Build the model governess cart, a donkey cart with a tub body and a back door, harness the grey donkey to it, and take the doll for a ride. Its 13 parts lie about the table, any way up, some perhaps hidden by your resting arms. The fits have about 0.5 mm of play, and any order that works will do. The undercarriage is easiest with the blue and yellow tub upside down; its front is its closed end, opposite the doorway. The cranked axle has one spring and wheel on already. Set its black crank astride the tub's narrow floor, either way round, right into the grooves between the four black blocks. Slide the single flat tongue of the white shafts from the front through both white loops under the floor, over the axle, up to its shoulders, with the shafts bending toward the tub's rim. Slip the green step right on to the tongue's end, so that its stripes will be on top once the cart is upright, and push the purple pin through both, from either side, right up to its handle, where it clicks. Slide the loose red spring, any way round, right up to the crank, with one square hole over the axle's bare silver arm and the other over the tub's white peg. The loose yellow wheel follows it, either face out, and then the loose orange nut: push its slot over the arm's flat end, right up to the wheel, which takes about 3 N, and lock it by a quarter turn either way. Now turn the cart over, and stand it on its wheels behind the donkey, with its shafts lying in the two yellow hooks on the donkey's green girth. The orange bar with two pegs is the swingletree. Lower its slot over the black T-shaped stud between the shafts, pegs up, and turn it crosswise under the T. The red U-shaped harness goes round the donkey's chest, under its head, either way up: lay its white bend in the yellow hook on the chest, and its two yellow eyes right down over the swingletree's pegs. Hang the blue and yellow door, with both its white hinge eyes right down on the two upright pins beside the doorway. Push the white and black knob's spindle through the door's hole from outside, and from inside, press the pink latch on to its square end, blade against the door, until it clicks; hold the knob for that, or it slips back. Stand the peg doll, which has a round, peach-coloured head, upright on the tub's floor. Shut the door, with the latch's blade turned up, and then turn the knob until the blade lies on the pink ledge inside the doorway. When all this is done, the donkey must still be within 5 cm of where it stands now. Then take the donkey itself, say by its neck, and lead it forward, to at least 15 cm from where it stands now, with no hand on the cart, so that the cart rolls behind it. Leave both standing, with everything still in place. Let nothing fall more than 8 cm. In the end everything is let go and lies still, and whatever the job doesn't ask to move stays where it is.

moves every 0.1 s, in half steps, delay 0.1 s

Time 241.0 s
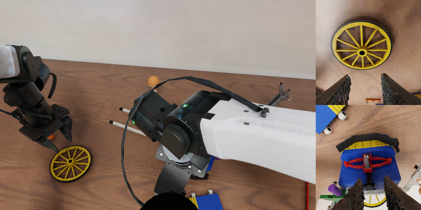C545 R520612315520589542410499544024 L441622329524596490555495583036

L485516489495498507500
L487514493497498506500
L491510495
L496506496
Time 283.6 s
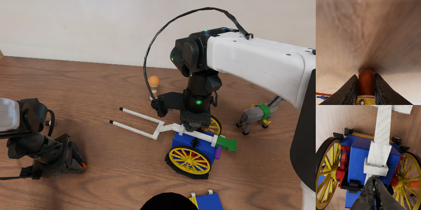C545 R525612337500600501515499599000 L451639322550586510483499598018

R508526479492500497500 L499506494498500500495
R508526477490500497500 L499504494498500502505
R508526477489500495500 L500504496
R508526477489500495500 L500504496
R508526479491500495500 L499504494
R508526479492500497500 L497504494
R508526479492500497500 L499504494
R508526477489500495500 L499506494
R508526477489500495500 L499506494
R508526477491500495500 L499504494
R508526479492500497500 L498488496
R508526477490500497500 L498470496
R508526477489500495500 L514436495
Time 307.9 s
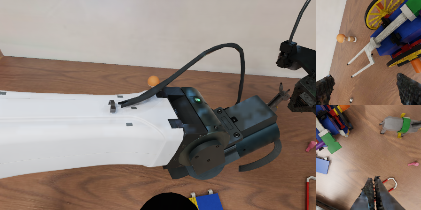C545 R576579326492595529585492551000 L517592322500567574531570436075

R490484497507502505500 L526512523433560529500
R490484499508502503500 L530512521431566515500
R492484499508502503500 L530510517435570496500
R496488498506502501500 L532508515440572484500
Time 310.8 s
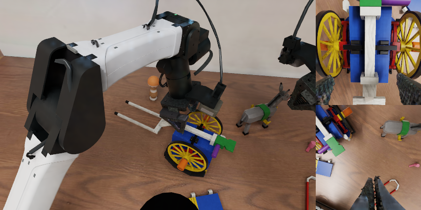C545 R574577326490594532587492549000 L523609341523596487450501413075

L509536487
L507536485
L508532483
L510526483
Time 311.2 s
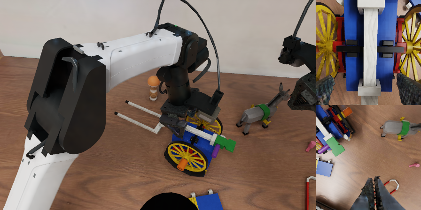C545 R574577326490594532587492549000 L524615341523596487450500413075

L510526481
L510526481
L510518483
L508520483
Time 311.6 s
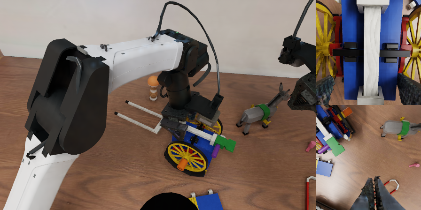C545 R574577326490594532587492549000 L524618341523596487451501413075

L508524481
L508522481
L508518481
L508514483
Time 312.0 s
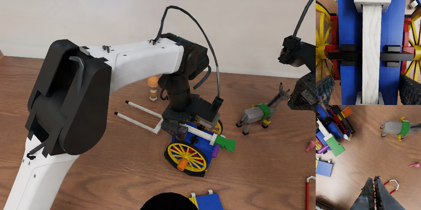C545 R574577326490594532587492549000 L525619340523596487451500413075

L506514483
L506514483
L507512485
L507512485
L507512485500500504471
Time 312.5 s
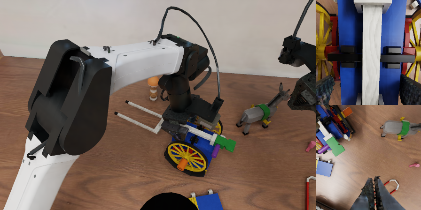C545 R574577326490594532587492549000 L525620340523596487451500413075

L505510487500500504471
L501506494500500504483
L501506494500500504482
L501506494500500502482
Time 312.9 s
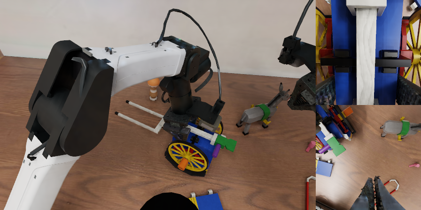C545 R574577326490594532587492550000 L525621339523596487451500413065

L501504494
L499504494
L499504494
L499506494
L499504494
L499504494
L500504496
L499506494
L499488494
L499472494
L494450499503484494490
L490430505504466483490
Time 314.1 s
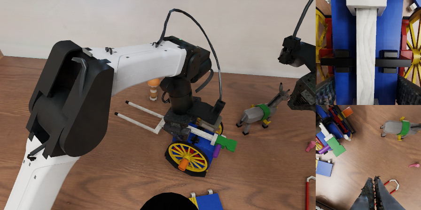C545 R574577326490594532587492550000 L525620338522597487452499412065

R455494515492512517526 L481416508505438467490
R410486529481524534526 L473398511503416453490
R407484531480534542516 L469384511496406440490
R424482528484542546500 L467374513489402431490
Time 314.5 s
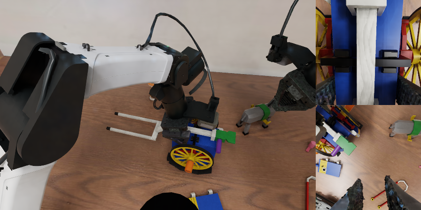C545 R567578328484596525588502547026 L523618338534594498477506403065

R437484514481548550500 L471370513484408423490
R437486514479548554500 L475372509480414420490
R431488515474552561500 L474376505474422416490
R429486515468554565500 L472378503471430412490
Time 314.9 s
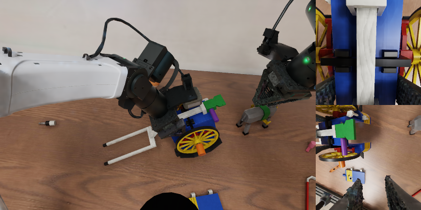C545 R559580331469593519593526524026 L518609340559579518527502404065

R429480515463556568500 L470376505469438411490
R429476517457558569500 L470376505467446411490
R432468519451558569500 L470374503467456411490
R434462519446556568500 L470376501467464409490
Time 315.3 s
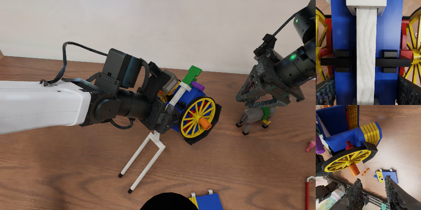C545 R550582333447584512584554491026 L513600341577554534554473420065

R440456522444554566500 L468376499469472411490
R446452525442552562500 L466380499467480413490
R452452527443546558500 L464382498469488415490
R458452526445542554500 L462384498470494419490
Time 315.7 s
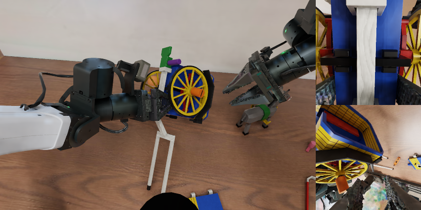C545 R543580335429571505562565457026 L510591342586529543551443436065

R460456524449538549500 L459388496470504423490
R458458524452536547500 L460392498471510427490
R440466524456534545500 L472420499479510450490
R420478522456532545500 L482458500481508474490
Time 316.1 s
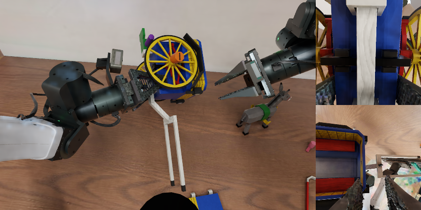C545 R538578337417555503537560429026 L505577342590497544524419446065

R434482503461522534500 L488472501493504489490
R458466484466514525500 L488462505505500491490
R482452486485508516500 L487454507513496493490
R491456491497506512500 L485454510516496494490
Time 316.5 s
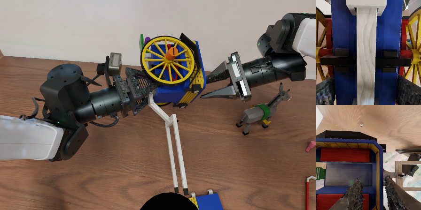C545 R529581341410544504520550416026 L504577341591494541513410458065

R493460493501502510500 L487460509516496496490
R493462491503502508500 L492462505514496497490
R495470494505500506500 L498464502514498497490
R496478496 L500466500512500497490
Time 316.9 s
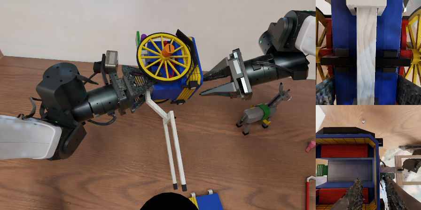C545 R528578340409541506517549415026 L503576342591493542513411456065

R498490500 L500470500510500499490
R500496502 L500476500508500499490
R500496502 L500488500
R500496502
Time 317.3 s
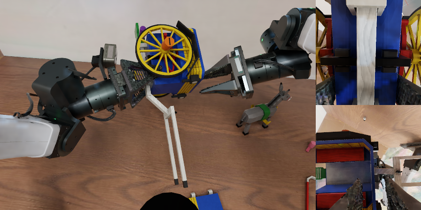C545 R528576340408539506516550415026 L503571342590489541512413452065

L500508502
L500506502
L500506502
L500506502
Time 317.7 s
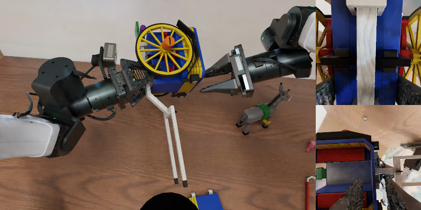C545 R528576340408539506516550415026 L503571342591490541512413451065

L500504502
L500504502
L500504502
L500504502
L500504502
L500504502
L500504502
L500504502
hold
R484512502
R468518503498500498500
R472520497492502499500
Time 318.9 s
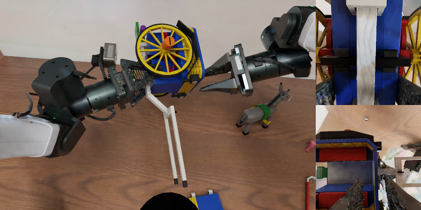C545 R527576342408539507516554417026 L503571342591490541512413452065

R469522487484502500500
R473522491486504497500
R479520490488504497500
R481520488488504497500
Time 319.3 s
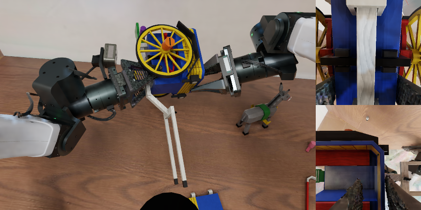C545 R522577342408539507517553417026 L503572342591490541512413452065

R483520490490504497500
R483522490490502497500
R485520489488502497500
R485520491490502499500
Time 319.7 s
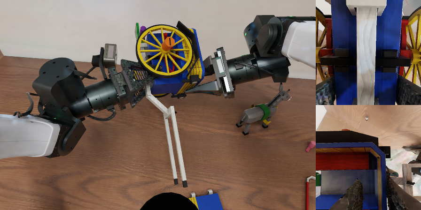C545 R519578342408539507516552416026 L503572342591490541512413452065

R485522493492502499500
R489520489492502497500
R493516489492502497500
R493514491494504497500
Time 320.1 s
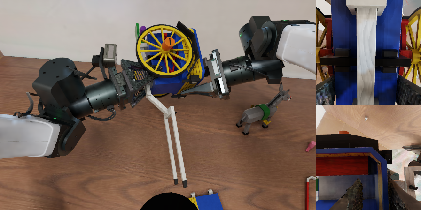C545 R517580342408539506516551416026 L503572342591490541512413452065

R495514492494502499500
R497514490492502499500
R499514490492502499500
R499514490492502499500
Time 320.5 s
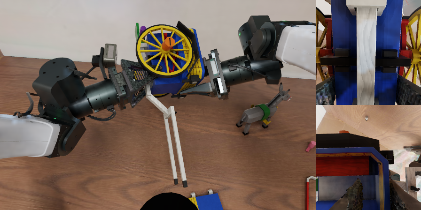C545 R516580342408539507516552416026 L503572342591490541512413452065

R499514490494502499474
R499510492496502498474
R500504496498500498493
hold
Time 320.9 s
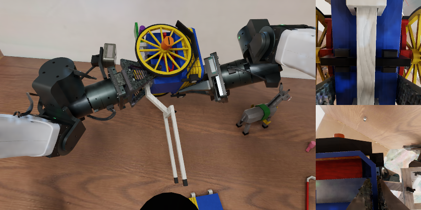C545 R516581341408539506515549414005 L502572343590490542513413452065

hold
hold
hold
hold
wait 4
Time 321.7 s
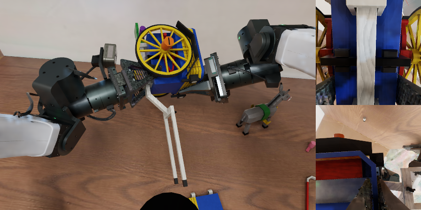C545 R516581341408540506515549414005 L503572343590490542512413452065

L500500498500500500514
L500500498500500500514
L500500500500500500511
R496492504
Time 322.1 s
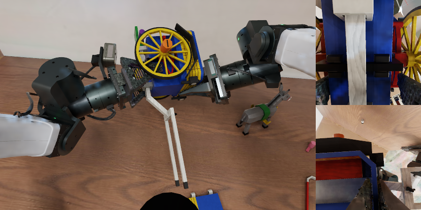C545 R517582341409542506516547413005 L503571343590490541512413452077

R496492504
R498492504
R496492504
R498492504
R498494502
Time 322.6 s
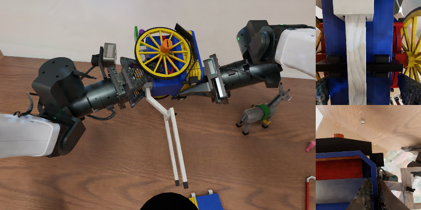C545 R517582341409542506517548414005 L503571343590489542512413452077

R498494502
R498494502 L489504493
R498494500 L481504488
R500494502504500502497 L455508474
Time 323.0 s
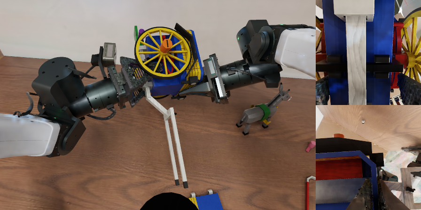C545 R516582341409542506517548414005 L502571343590489542512414451077

R504496504506500497497 L432516463
R508500503506500495497 L438524462
R515500507513500491497 L439516478492496501500
R517494506521496488497 L435514496486490501500
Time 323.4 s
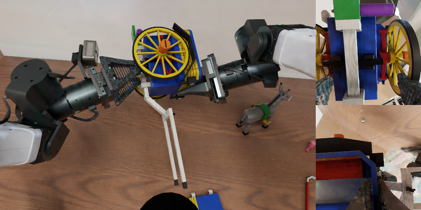C545 R516582341409542506518550415005 L493568340589486543513416447078

R521494510525496487497 L430506505486486501500
R521492510527494487497 L433500513486484499500
R519492508527494487497 L434494523488482499500
R517490508527494487497 L431484531490478497500
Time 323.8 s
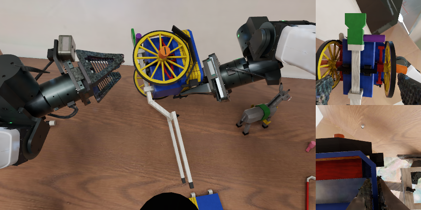C545 R518583342413548508524556420005 L482565342584488552519415450078

R513488505523494490497 L450482523494484497500
R517486504527492487497 L473494511494492497500
R519484506531490485497 L488510505490498497500
R523482508536488480497 L492516503490498497500
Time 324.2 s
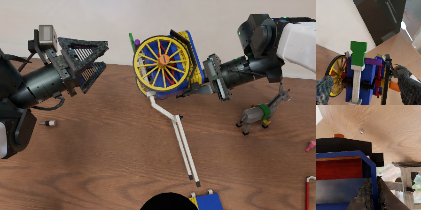C545 R519584343416553509531561427005 L475561346580487559523416451078

R523482508540488478497 L494514503490498497500
R525482508540486478497 L494514503490498497500
R525480506540486476497 L494514501492500497500
R523474506542484476497 L496510500494500499500
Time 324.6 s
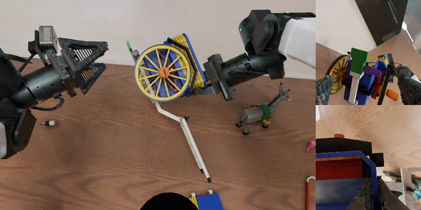C545 R522585344422561512542567439005 L474561346580488559522415453078

R522474504542482476497 L498510500
R522472502542482474497 L500510500
R522468500542482474497 L500508500
R522466500542482474497 L500508500
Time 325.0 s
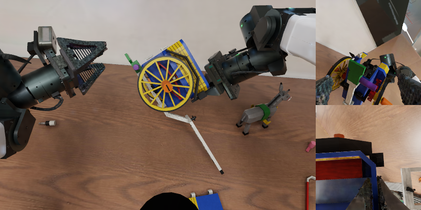C545 R525586346429568516556569454005 L474562346580489560522414454078

R522462500540482474497 L500508500
R522462500539482472497 L498508500
R522464500539482472497 L500508500
R522464500539480470497 L500508500
